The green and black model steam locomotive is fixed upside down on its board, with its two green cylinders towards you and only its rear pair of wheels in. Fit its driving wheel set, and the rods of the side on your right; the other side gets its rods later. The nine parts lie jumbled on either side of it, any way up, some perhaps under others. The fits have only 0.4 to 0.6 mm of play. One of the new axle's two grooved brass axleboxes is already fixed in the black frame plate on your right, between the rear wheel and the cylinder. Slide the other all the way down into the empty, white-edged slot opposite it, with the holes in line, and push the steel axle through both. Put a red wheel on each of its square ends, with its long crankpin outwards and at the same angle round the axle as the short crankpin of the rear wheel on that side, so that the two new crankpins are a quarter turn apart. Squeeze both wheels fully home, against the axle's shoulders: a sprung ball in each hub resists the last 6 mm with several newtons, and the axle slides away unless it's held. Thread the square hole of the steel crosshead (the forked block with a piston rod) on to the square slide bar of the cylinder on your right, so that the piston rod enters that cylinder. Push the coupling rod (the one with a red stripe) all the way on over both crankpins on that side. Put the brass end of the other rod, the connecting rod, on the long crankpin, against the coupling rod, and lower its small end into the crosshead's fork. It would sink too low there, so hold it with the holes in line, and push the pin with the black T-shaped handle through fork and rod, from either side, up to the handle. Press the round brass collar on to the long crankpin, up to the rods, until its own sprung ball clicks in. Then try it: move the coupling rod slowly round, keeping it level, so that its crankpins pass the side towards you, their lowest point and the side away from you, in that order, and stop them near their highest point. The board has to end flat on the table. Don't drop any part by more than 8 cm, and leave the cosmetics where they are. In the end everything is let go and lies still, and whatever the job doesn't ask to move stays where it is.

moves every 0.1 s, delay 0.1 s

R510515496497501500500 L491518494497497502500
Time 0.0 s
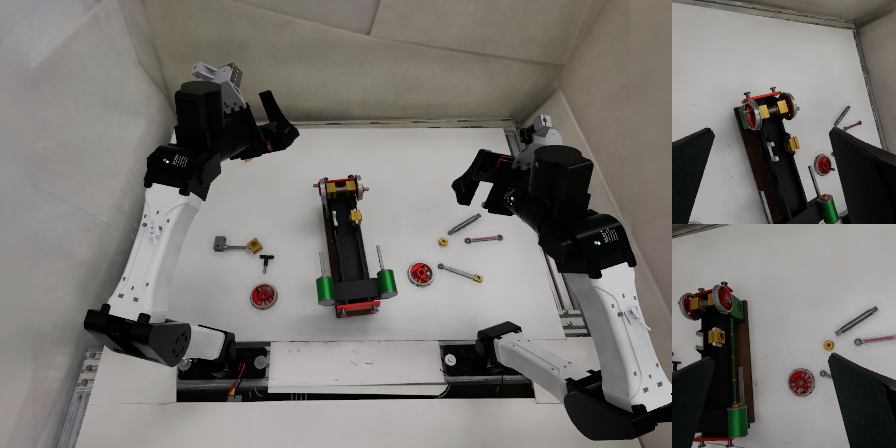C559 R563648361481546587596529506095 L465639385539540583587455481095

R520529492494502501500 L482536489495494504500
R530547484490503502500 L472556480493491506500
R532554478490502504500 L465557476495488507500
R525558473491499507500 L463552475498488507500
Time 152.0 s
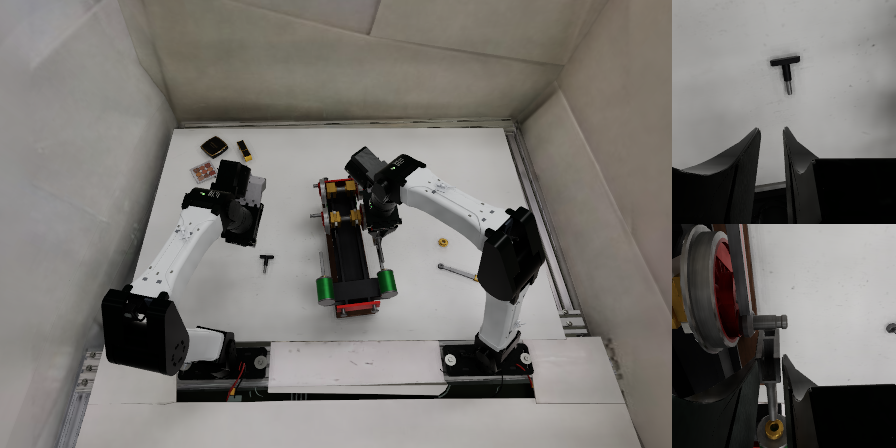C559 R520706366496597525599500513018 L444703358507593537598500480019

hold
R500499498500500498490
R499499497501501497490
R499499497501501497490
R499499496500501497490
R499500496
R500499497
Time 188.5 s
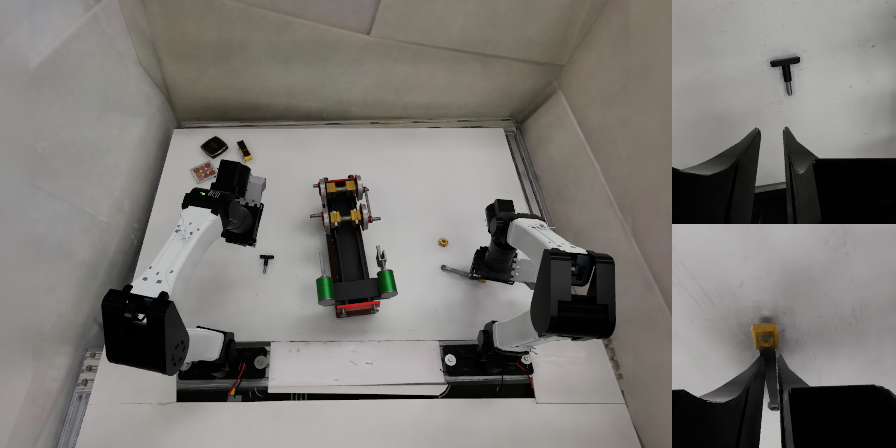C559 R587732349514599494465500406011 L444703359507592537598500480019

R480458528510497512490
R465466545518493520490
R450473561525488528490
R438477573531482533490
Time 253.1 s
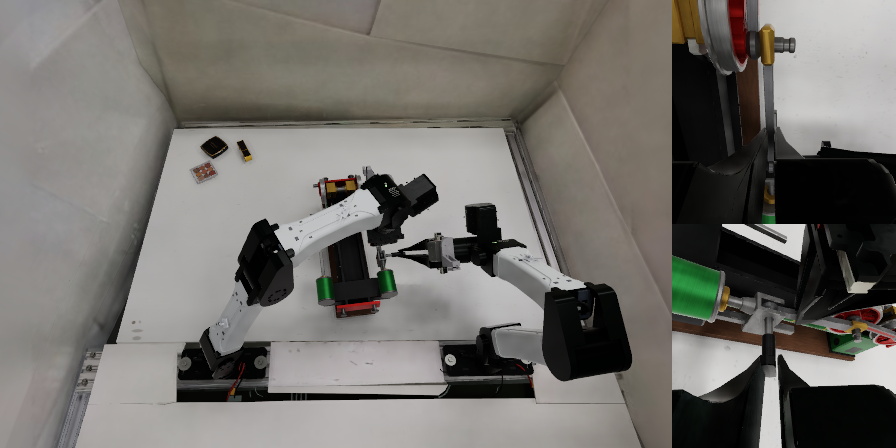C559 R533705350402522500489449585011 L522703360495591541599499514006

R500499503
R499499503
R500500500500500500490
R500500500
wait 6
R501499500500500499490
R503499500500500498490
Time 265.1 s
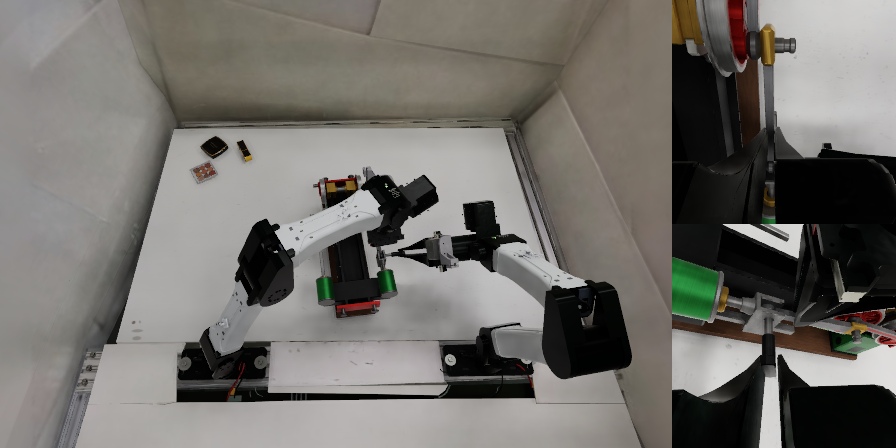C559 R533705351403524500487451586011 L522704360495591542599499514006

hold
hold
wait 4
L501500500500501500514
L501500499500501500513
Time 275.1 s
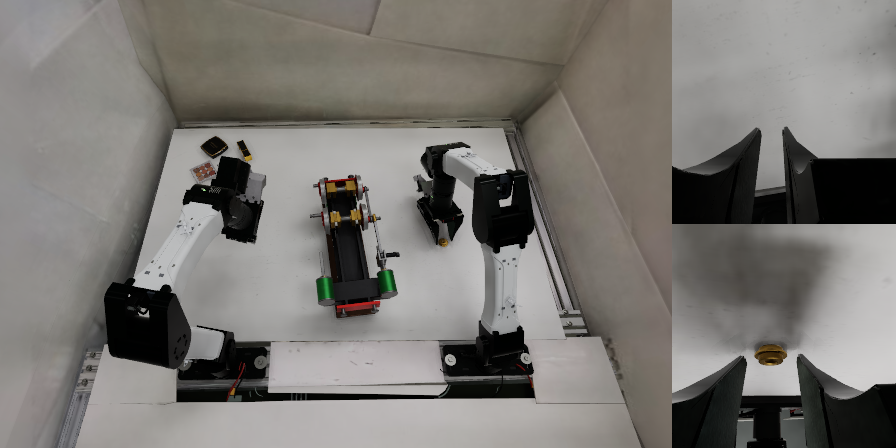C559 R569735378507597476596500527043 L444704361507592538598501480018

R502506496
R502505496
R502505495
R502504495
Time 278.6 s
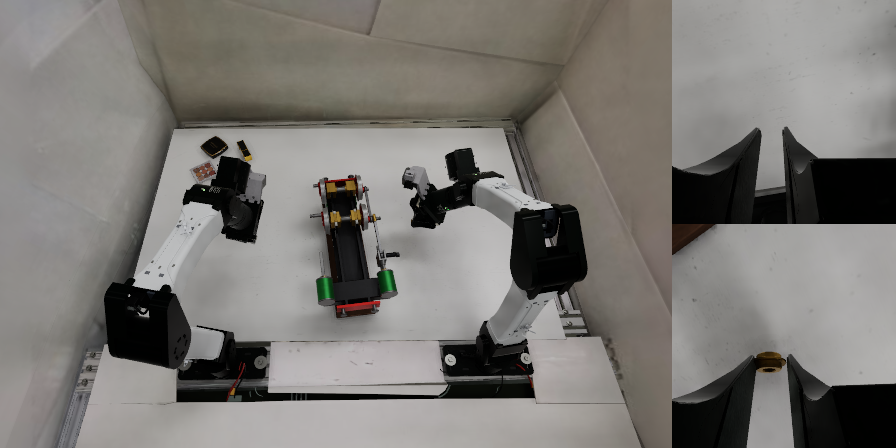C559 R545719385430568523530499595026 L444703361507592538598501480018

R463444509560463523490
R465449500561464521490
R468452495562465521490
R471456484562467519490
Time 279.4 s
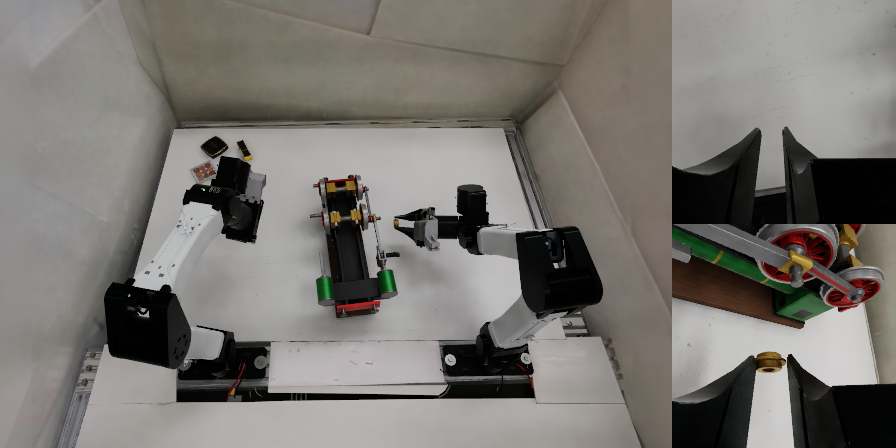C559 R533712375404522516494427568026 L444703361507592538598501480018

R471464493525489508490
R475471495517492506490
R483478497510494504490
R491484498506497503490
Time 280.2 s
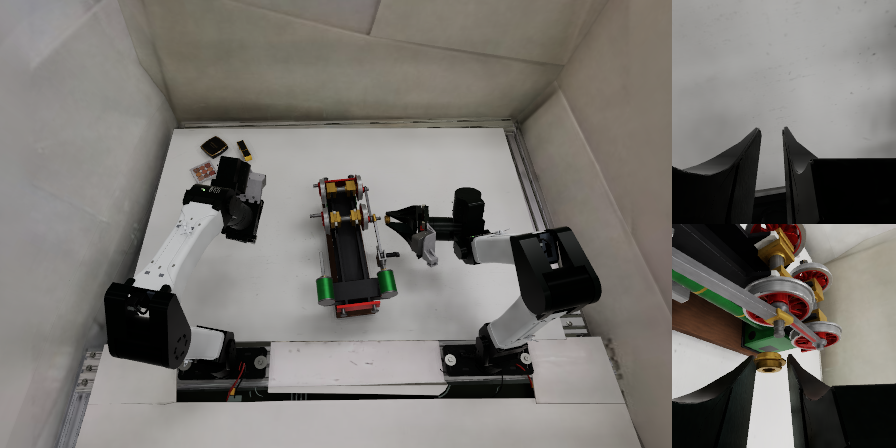C559 R527705374402515512493415552026 L444703361507592538598501480018

R495490498503498502490
R497491499502499502490
R498493500
R500496500
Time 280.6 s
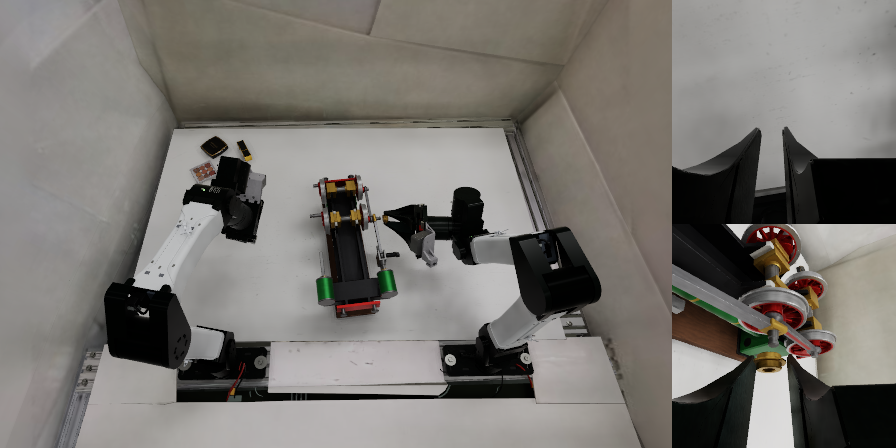C559 R526703374401513510494414550026 L444703361507592538598501480018

hold
hold
hold
hold
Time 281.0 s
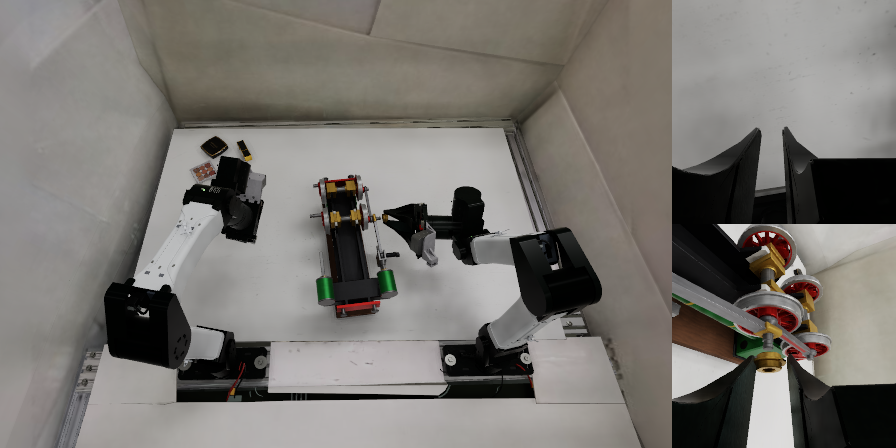C559 R526703373401512510494413550026 L444703361507592538598501480018

R498501500
R496502500
R496502500
R497502501
R499503502
R500504502
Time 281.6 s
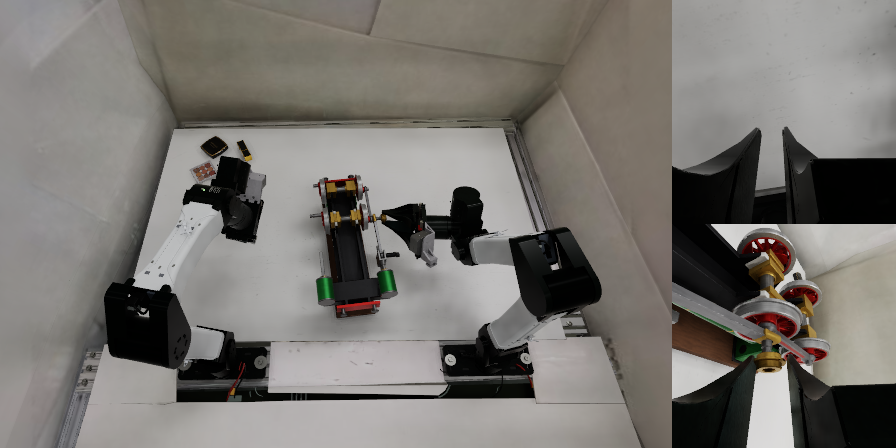C559 R524702373401512509494413549026 L444703361507592538598501480018

R500504502
R500504502
R500504502
R501504502
R501504501
R501504501
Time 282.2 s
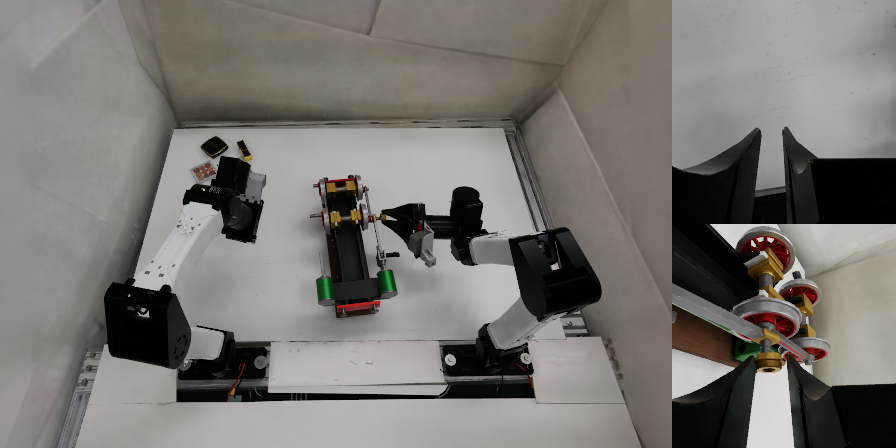C559 R524702373401512510494413549026 L444703361507592538598501480018

R500503500
R500503499
R500503499
R500503499
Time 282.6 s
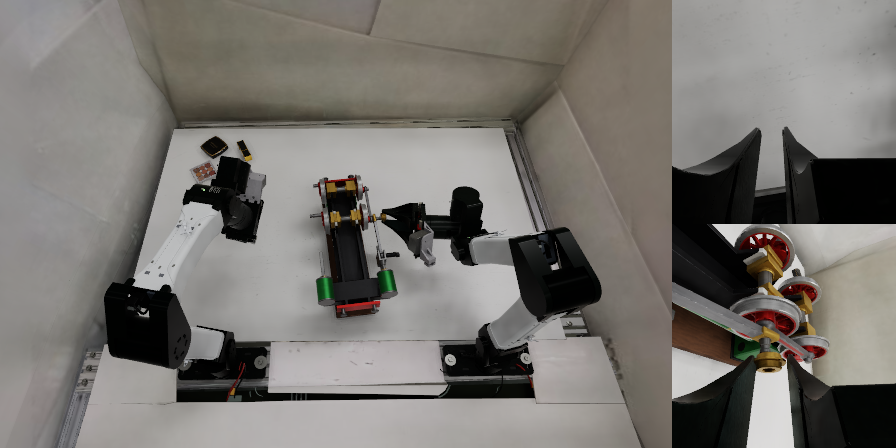C559 R524702373401512511494413549026 L444703361507592538598501480018

R500503499
R500502499
hold
hold
hold
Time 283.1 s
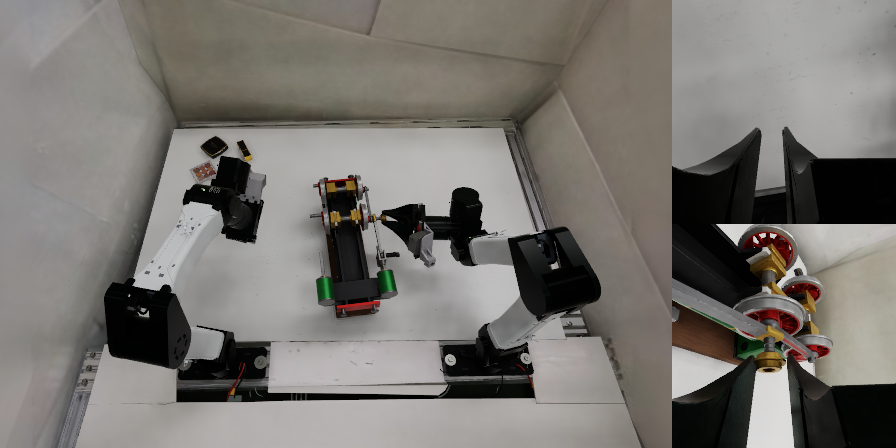C559 R524703373401513511494414550026 L444703361507592538598501480018

hold
R501500500
R500500501
R498500501
R497500501
R495499500
R495499501
R495499501
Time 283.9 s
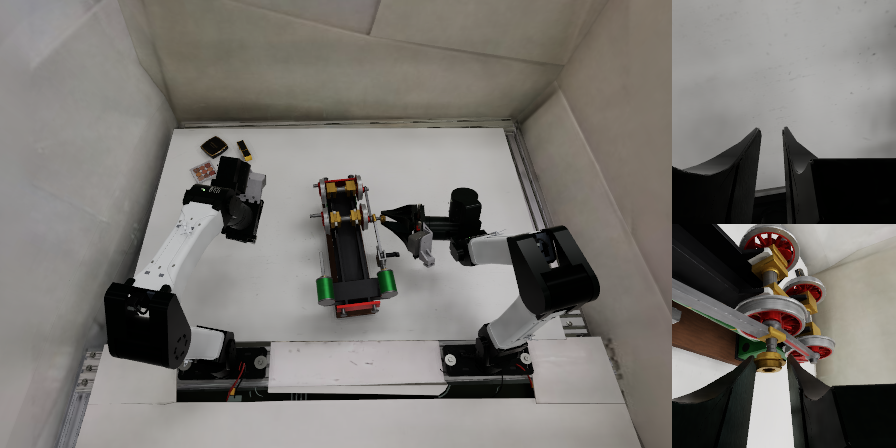C559 R524703373401513510494414550026 L444703361507592538598501480018

R495500499
R496499498
R496498496
R496498496
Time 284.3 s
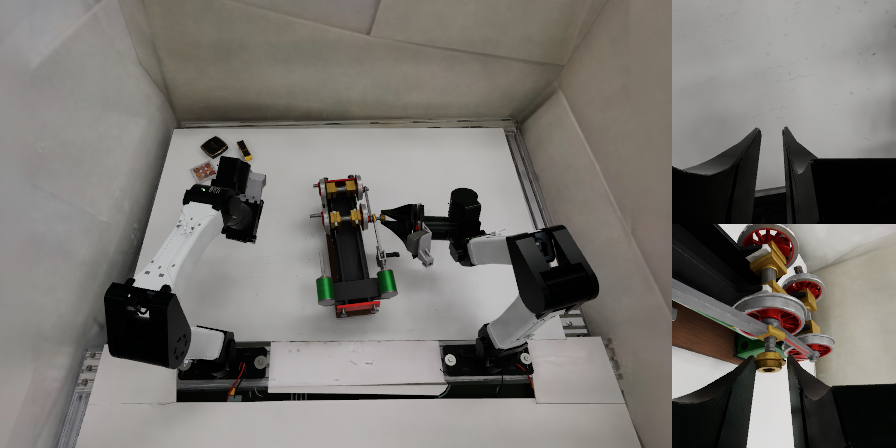C559 R524704374402513512495414550026 L444703361507592538598501480018

R496497496
R496497497
R497496498
R497497498
R497498498
R497498498
R497498498
R497498498
R497498498
R500500500500500500490
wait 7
R501499499500499500490
R501498497500498499490
R501498497
R501497497
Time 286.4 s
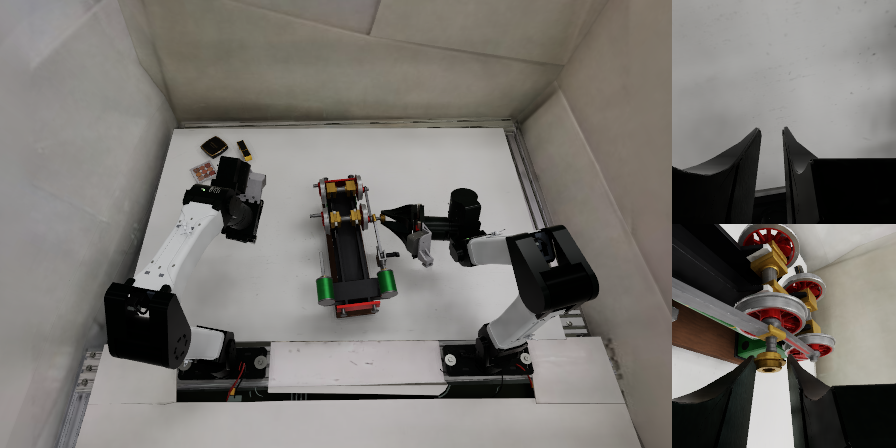C559 R524705373402514511494415552026 L444703361507592538598501480018

R501494499
R501492500503498501490
R501490501503498501490
R501490501504499501490
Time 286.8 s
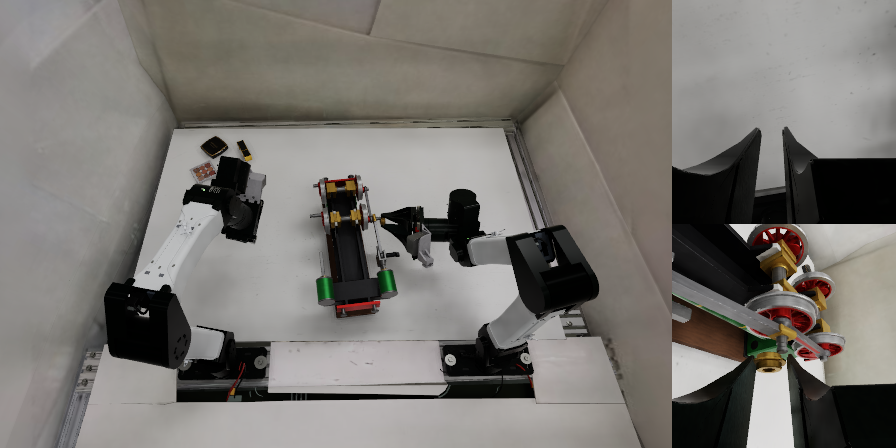C559 R524706373402515511493416553026 L444703361507592538598501480018

R501490501503499501490
R501491501503499501490
R501493502503499501490
R500496501
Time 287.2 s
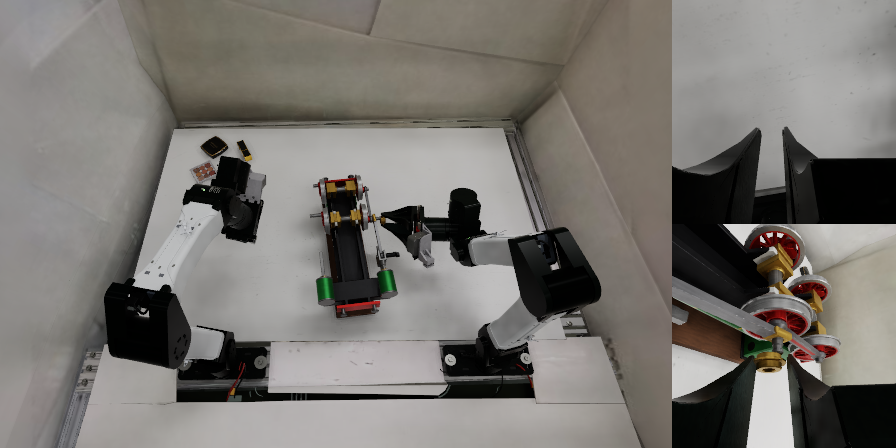C559 R524704373402514510493415552026 L444703361507592538598501480018

R500498501
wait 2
R500498502
R501498502
R501498502
hold
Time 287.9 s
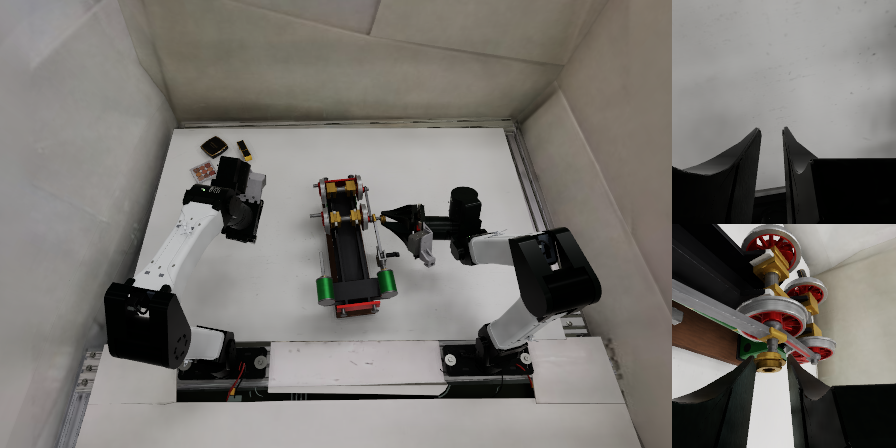C559 R524703373401513509493414550026 L444703361507592538598501480018

hold
R501501502
R501502501
R501502501
R501502501
R501502501
R501502501
R501502501
R501502501
R501501501
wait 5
R499501501
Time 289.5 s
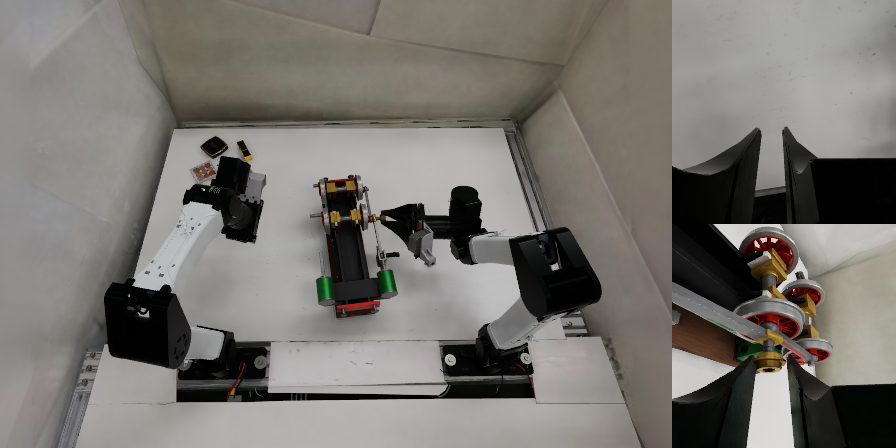C559 R524703373401513509493414550026 L444703361507592538598501480018

R497502500
R495502499
R494502499
R493502498
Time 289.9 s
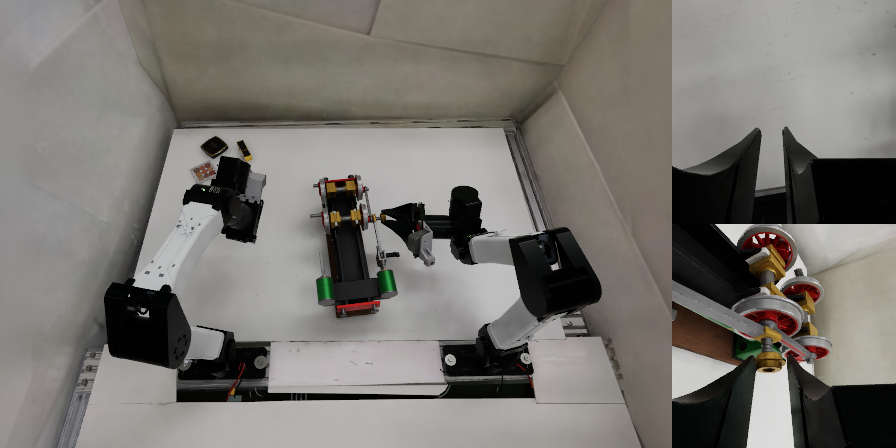C559 R524702374401513510493413549026 L444703361507592538598501480018

R492502496
R491502495
R491502494
R491501494498498500490
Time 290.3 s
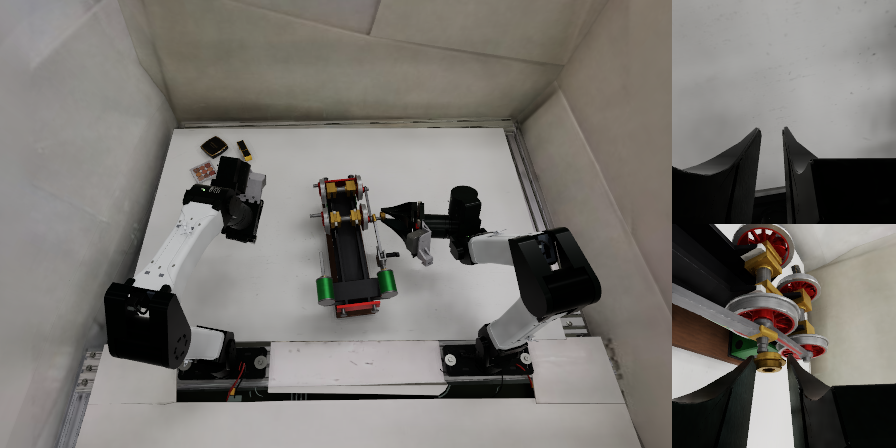C559 R524702375402514513494413548026 L444703361507592538598501480018

R492501495498498501490
R492501495498497501490
R493502495498497501490
R493503494498497501490
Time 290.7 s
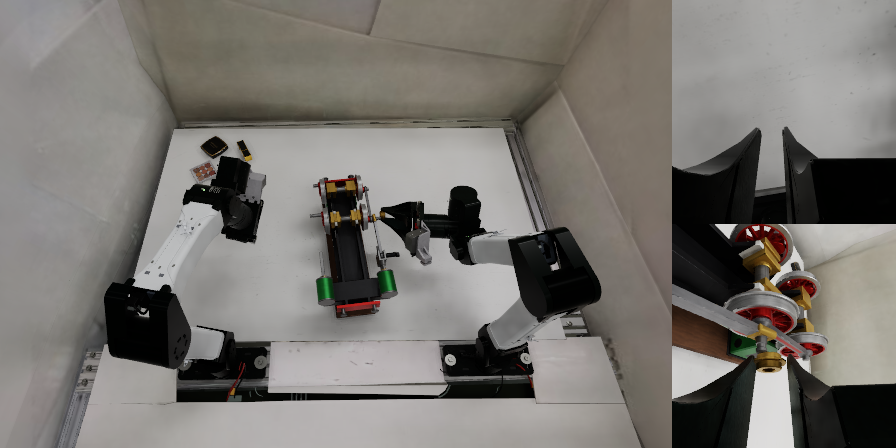C559 R524702375402514514494413548026 L444703361507592538598501480018

R493504494498497501490
R492504493498496501490
R492505492497496501490
R493505491497496501490
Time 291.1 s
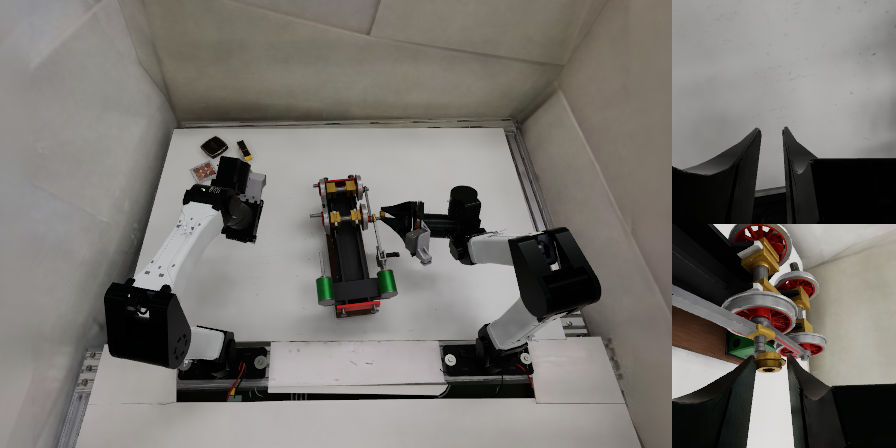C559 R524702375402514514494412548026 L444703361507592538598501480018

R492504490497496501490
R493504491497496501490
R493504492497497501490
R493504492497497501490
R493504492497496501490
R493504492497496500490
R493504492497496500490
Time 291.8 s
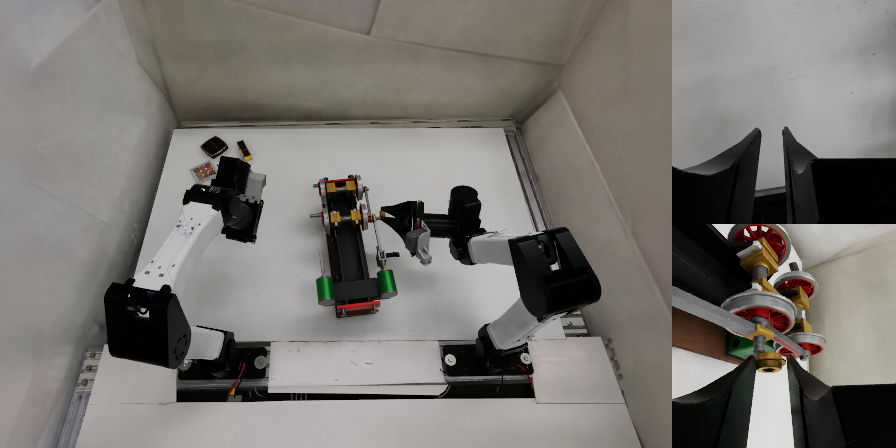C559 R524702375402513514495412548026 L444703361507592538598501480018

R500500500500500500490
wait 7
R500501498499501499490
R500503496499502498490
R500504495498503497490
R500505493497503496490
R500505493497502497490
R500505493497501498490
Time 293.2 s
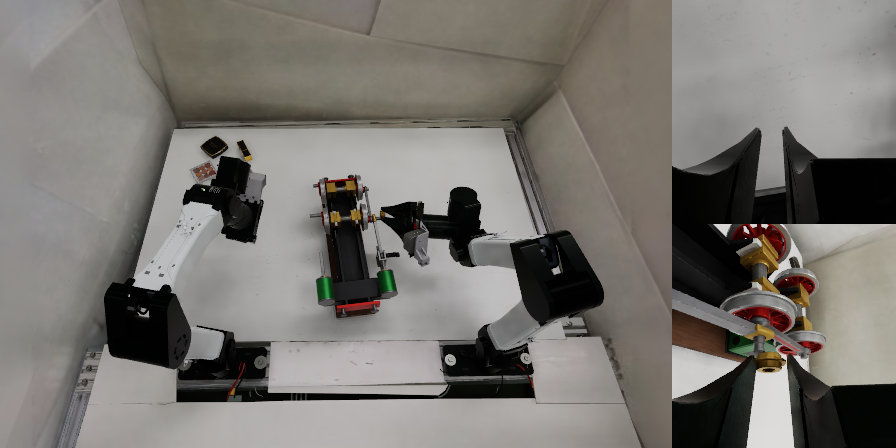C559 R524702375403515517495413548026 L444703361507592538598501480018

R500505494498500498490
R500505494
R500504495
R500504495
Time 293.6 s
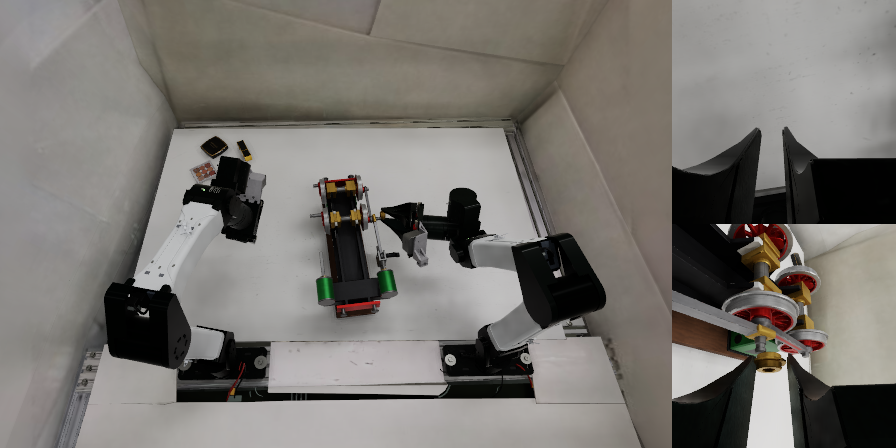C559 R524702375403516518494413549026 L444703361507592538598501480018

R500504495
R500503496
R500502497
hold
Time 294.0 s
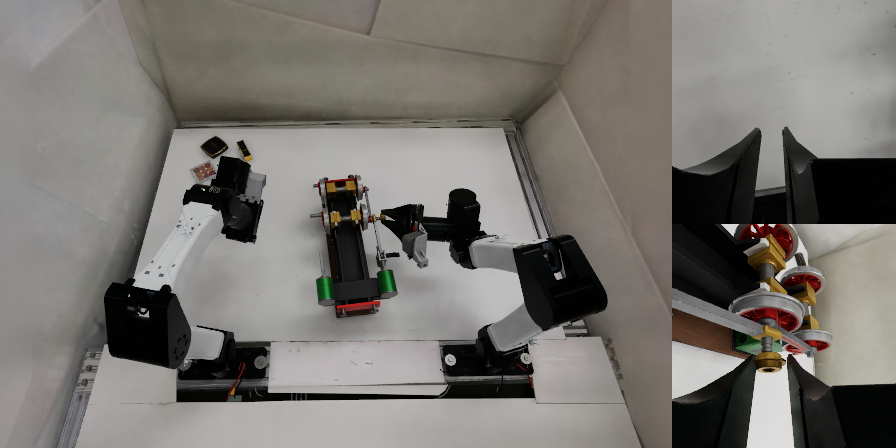C559 R524703374403518517493414550026 L444703361507592538598501480018

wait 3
R500500500
R501499500
hold
hold
R501499501
R501499501
R501499501
R501500502
R501500501
R501501501
R501501500
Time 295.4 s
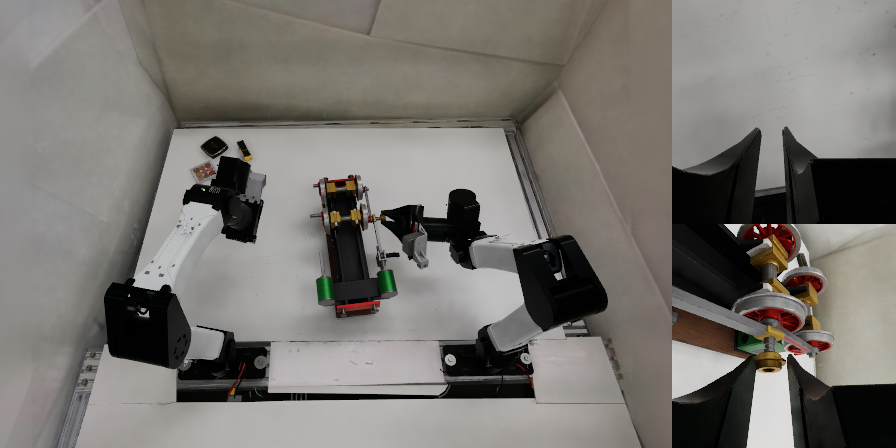C559 R524703373403518517493414550026 L444703361507592538598501480018

R501501499499500501490
R501500499
hold
R501499500
R502498501
R502498502
R502498503
R502499503
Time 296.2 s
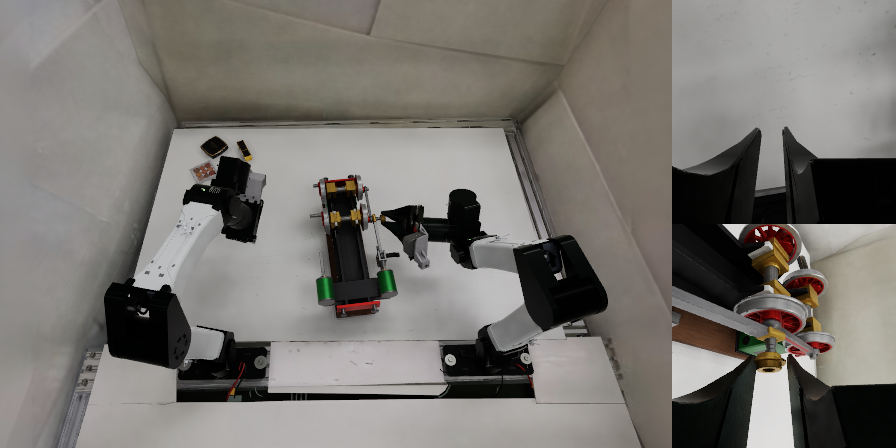C559 R524703373403517516493414550026 L444703361507592538598501480018

R502500503
R502500503
R502500503
R502500503
R502500503
R500500500500500500490
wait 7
R501500500500499501490
R502499501500498502490
R502498501500495503490
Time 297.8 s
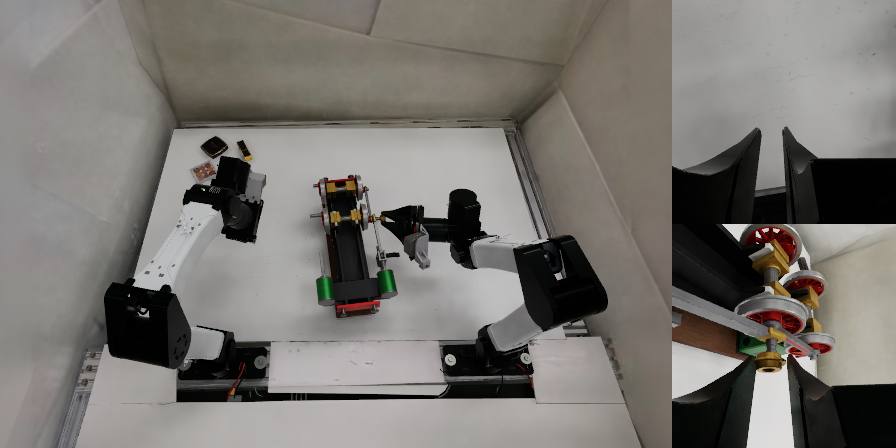C559 R524703372403517515493414550026 L444703361507592538598501480018

R501498501500493505490
R500498502500495504490
R500496505501497503490
R500493506
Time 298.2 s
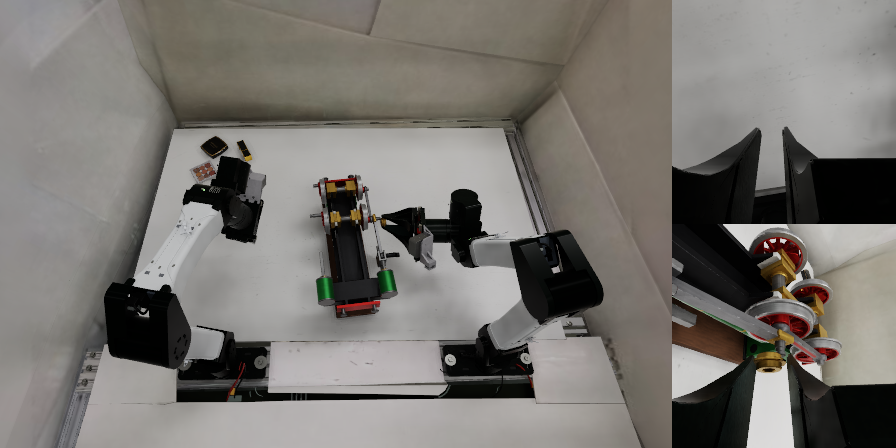C559 R524704371401514509492415552026 L444703361507592538598501480018

R500493507
R499494507
R499494508
R499494507
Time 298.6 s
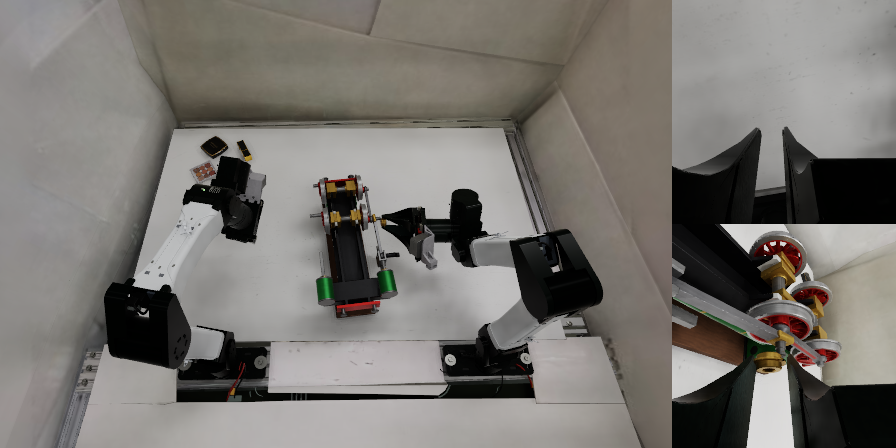C559 R524704371401513508493415552026 L444703361507592538598501480018

R500494507503501500490
R500496504
R501499503
hold
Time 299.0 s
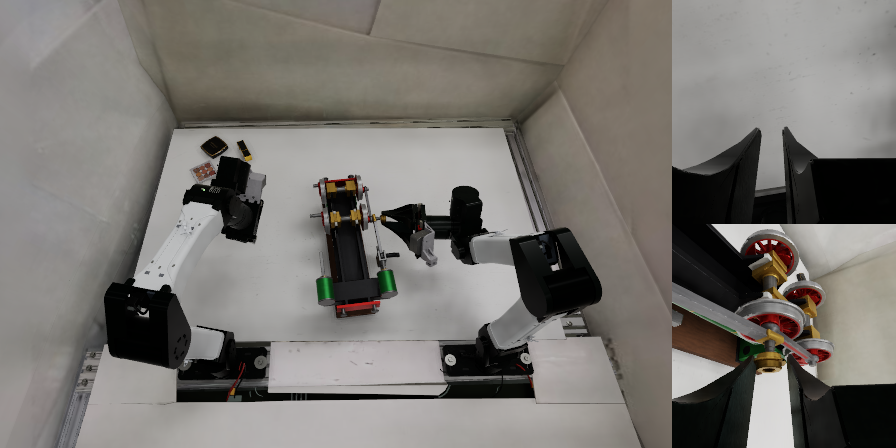C559 R524702372401512508493414551026 L444703361507592538598501480018

hold
hold
R500501501
R499501501
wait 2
R500501501
R499502501
R499502500
R498502500
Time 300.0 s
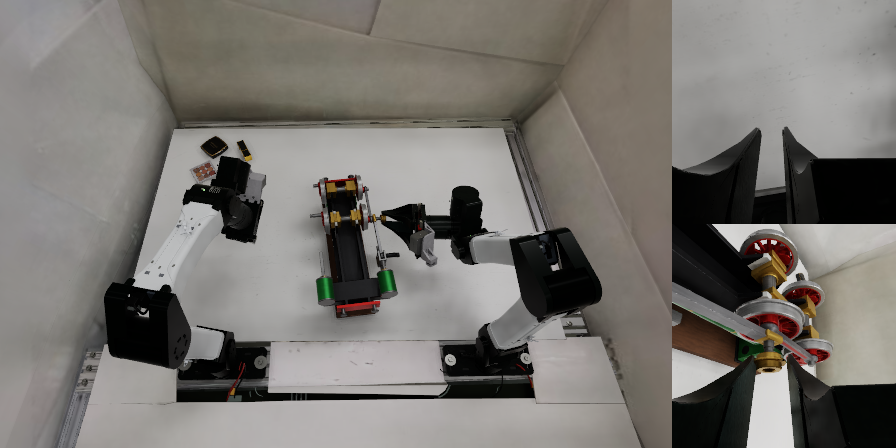C559 R524702373401513508493414550026 L444703361507592538598501480018

R496501499
R494500498
R494500499
R495499499
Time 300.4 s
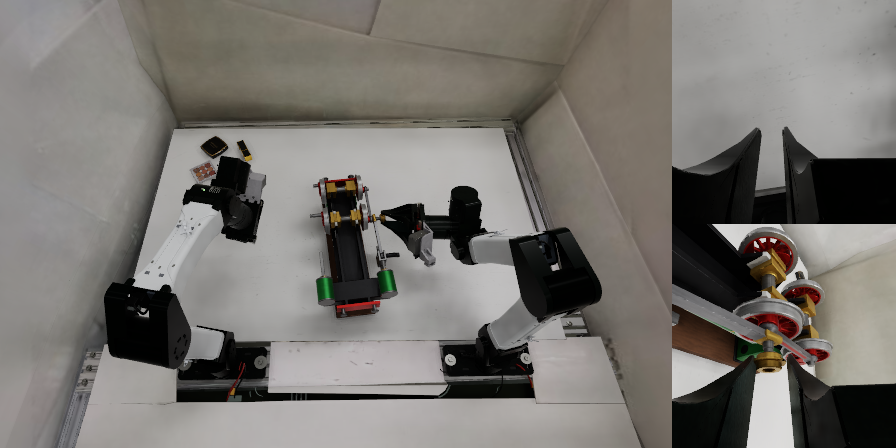C559 R524702373401513509493414550026 L444703361507592538598501480018

R495499500500501500490
R495499501
R494500501
R495501500
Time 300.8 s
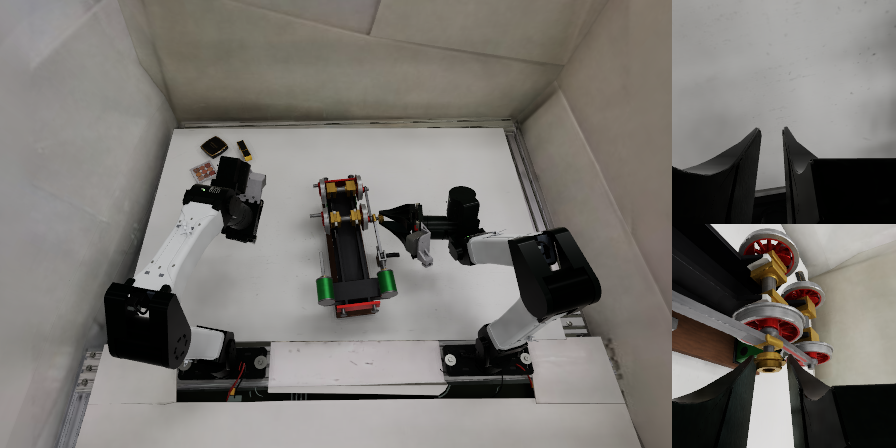C559 R523703373401514510493413549026 L444703361507592538598501480018

R495501500
R495502499
R495501499
R494500499
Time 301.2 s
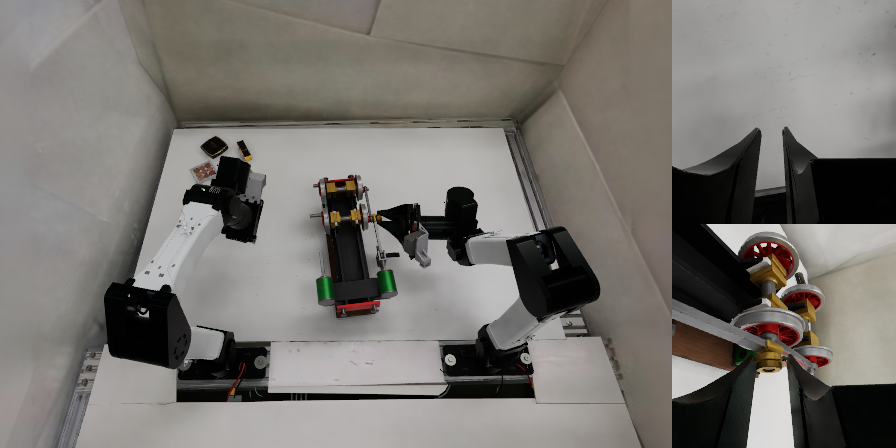C559 R521702373401513509493413549026 L444703361507592538598501480018

R496500499
R496500499
R497500499
R497500499
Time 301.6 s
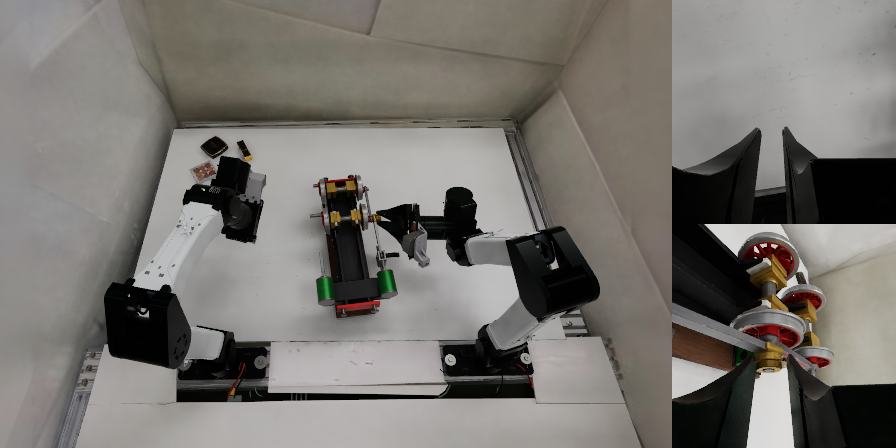C559 R521703373401514510493413550026 L444703361507592538598501480018

R500500500
hold
hold
hold
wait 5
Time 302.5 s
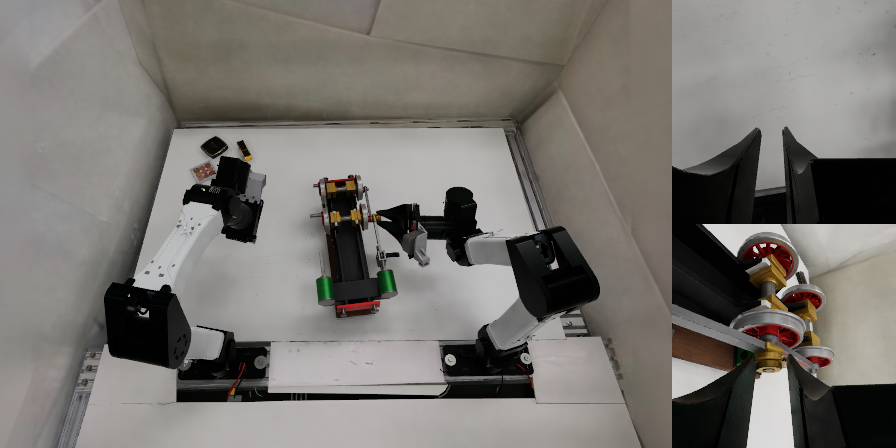C559 R521702373401513510493414550026 L444703361507592538598501480018

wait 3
R498501499501499500490
R495501499501498501490
R495501499
R500500500500500500490
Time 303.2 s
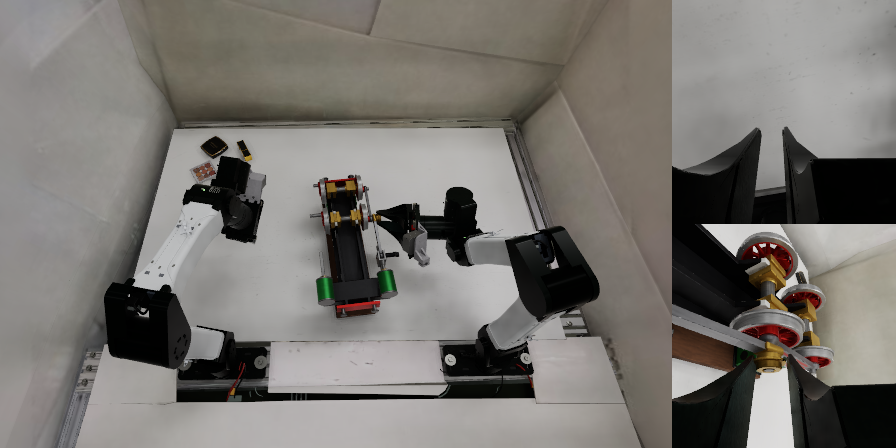C559 R521702373401513510494414550026 L444703361507592538598501480018

hold
R501500499
hold
hold
R502500499500500500514
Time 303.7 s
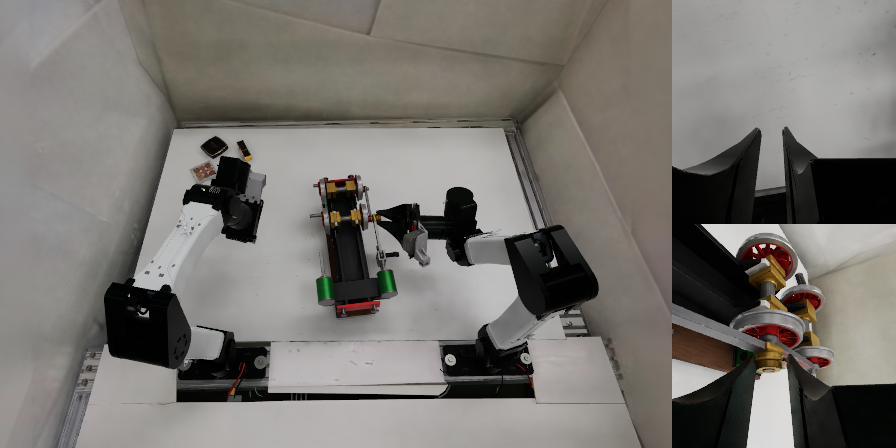C559 R521702373401513509494414550026 L444703361507592538598501480018

R502500499500500500513
R502500499500500500512
R502502499
R515499493
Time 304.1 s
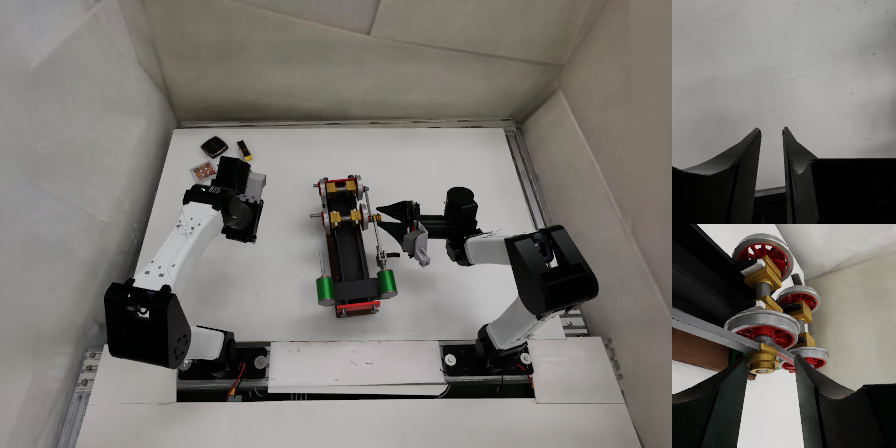C559 R521702373401512510494413549038 L444703361507592538598501480018

R527495488497501499500
R533485499490501500487
R534478511482501502487
R526476528466500505490
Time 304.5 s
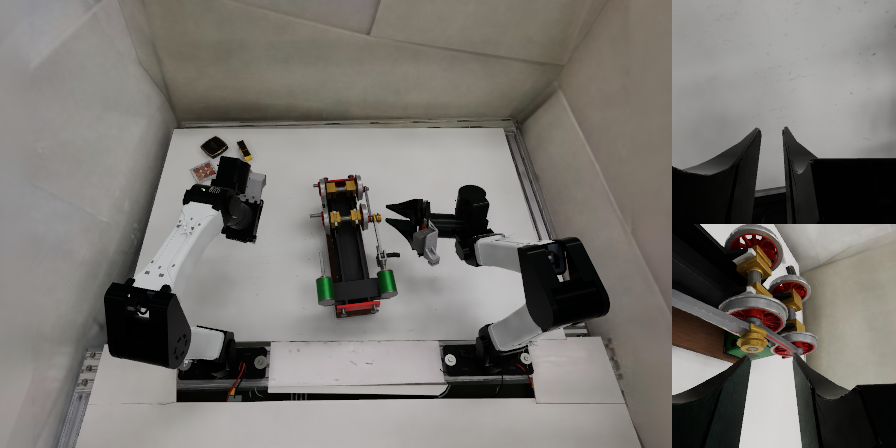C559 R528697374402512513496413549031 L444703361507592538598501480018

R522474539454501507500
R515486533441502510500
R511500523432502511500
R505511510428503512500
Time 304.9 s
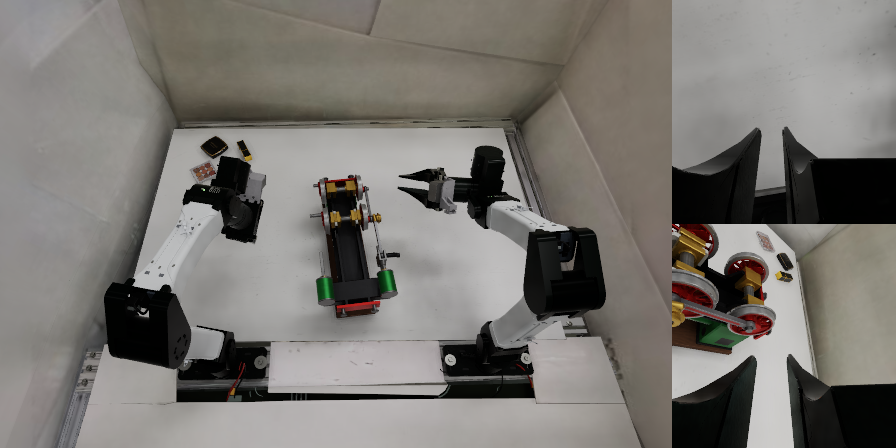C559 R534686390402510515505436577026 L444703361507592538598501480018

R503511507428503513500
R501508506430503513500
R501504506433503513500
R499500507436503513500
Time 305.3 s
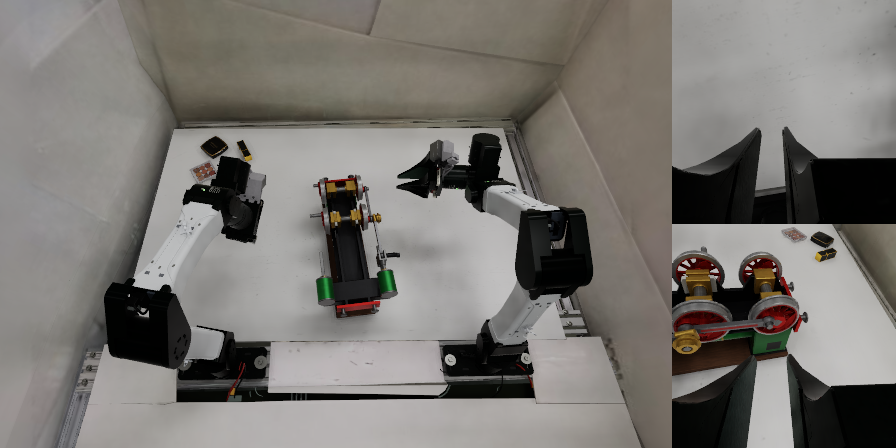C559 R534690394401509513512489599026 L444703361507592538598501480018

R499496507437503513500
R498495506439502513500
R497495506439502513500
R496498504440501513500
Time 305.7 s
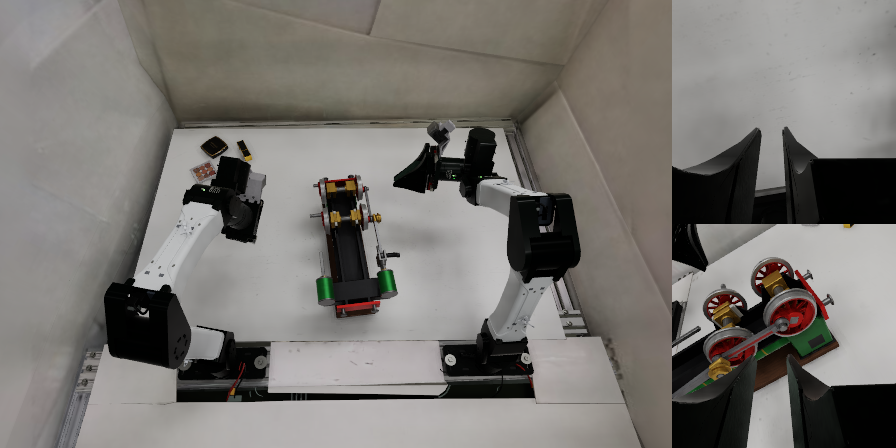C559 R532691397401506514515547587026 L444703361507592538598501480018

R494499503440501513500
R492504499444500512500
R491508496448500511500
R490509492460500509500
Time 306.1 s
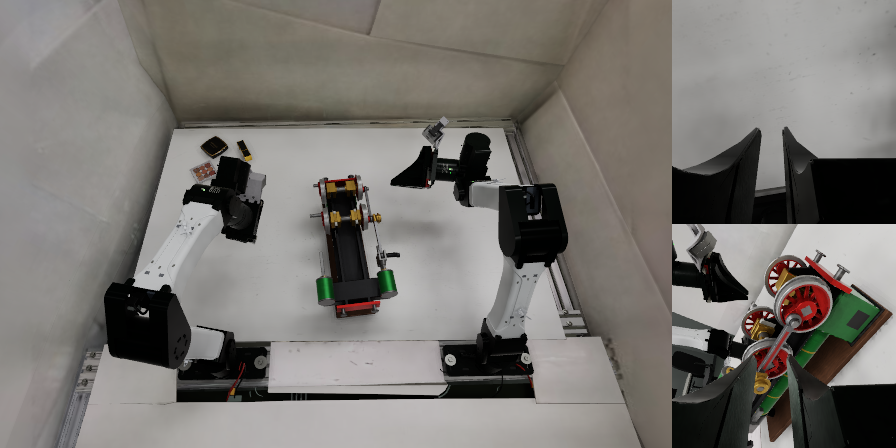C559 R531694398401503514509590542026 L444703361507592538598501480018

R489512488470499506500
R491514487478500504500
R492514489483500503500
R493516489485501503500
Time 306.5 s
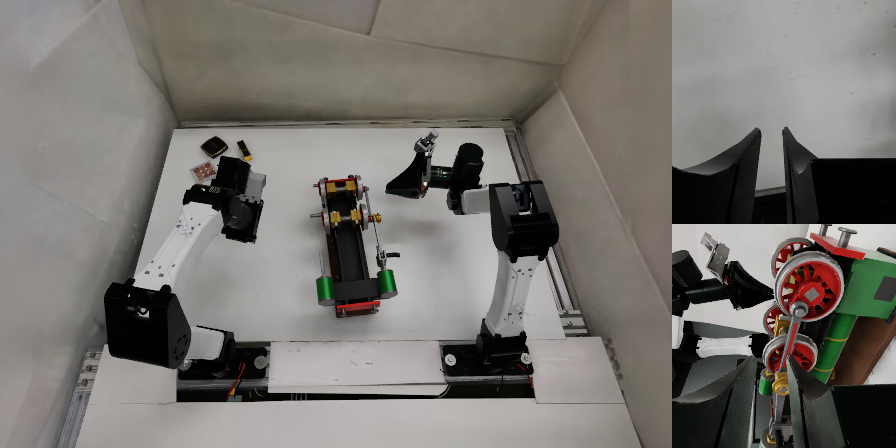C559 R528696394401501512503598518026 L444703361507592538598501480018

R493518489486501503500
R491518489486501503500
R489516489487501503500
R482511494491502502500
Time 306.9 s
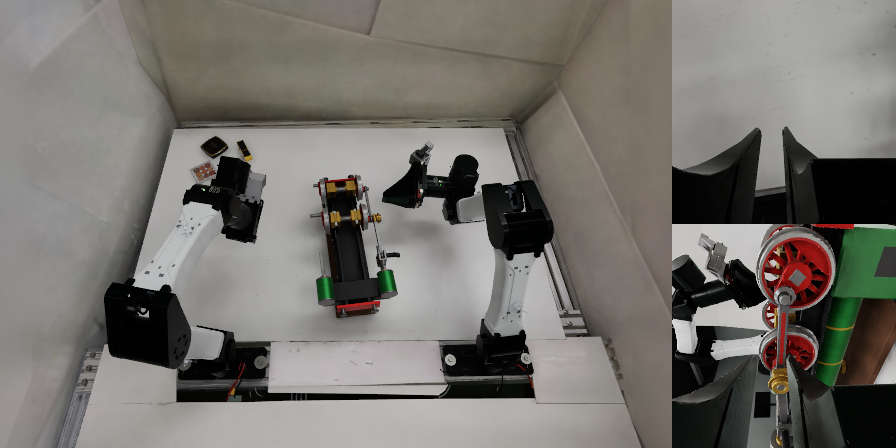C559 R526700391401501511501600507026 L444703361507592538598501480018

R476508498493502501500
R481505501496502501500
R489505503497502501500
R497505505498503500500
